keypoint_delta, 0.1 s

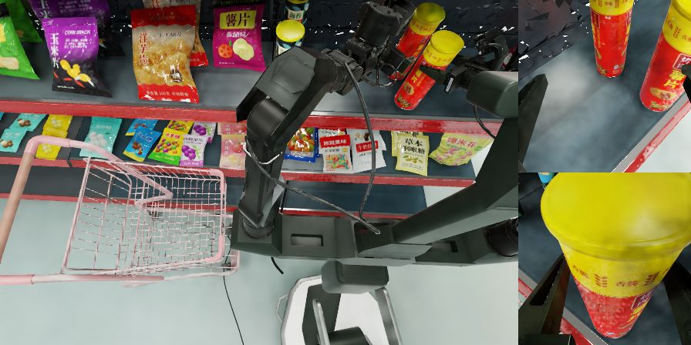R 426 520 531, -53 29 80, 84 2 55, 66. L 300 477 541, 65 36 67, 70 5 -71, 105. Camera 693, -1 91 41, 100 1 0

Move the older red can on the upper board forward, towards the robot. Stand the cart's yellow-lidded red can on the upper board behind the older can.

R486504502530500520462498477 L488494486503501495497502502
